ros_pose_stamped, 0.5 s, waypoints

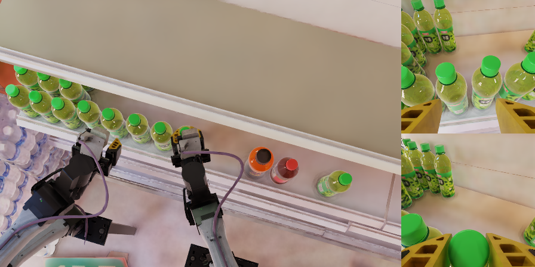R 322 -30 213, 85 45 -28, 47 -88 0, 30. L 239 163 249, 86 -10 -50, -11 -99 1, 50. Camera 56 -145 1495, 21 6 -98, 28 -96 0
right_pose: {position: {x: 0.3216, y: -0.0296, z: 0.2132}, orientation: {x: -0.775, y: -0.194, z: -0.584, w: 0.145}}
right_gripper: {position: 0.0301}
left_pose: {position: {x: 0.2390, y: 0.1629, z: 0.2494}, orientation: {x: 0.865, y: -0.046, z: 0.499, w: 0.030}}
left_gripper: {position: 0.0500}

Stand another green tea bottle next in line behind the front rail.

right_pose: {position: {x: 0.3174, y: -0.0332, z: 0.1952}, orientation: {x: -0.785, y: -0.199, z: -0.570, w: 0.138}}
right_gripper: {position: 0.0000}
left_pose: {position: {x: 0.2390, y: 0.1629, z: 0.2493}, orientation: {x: 0.865, y: -0.046, z: 0.498, w: 0.030}}
left_gripper: {position: 0.0499}
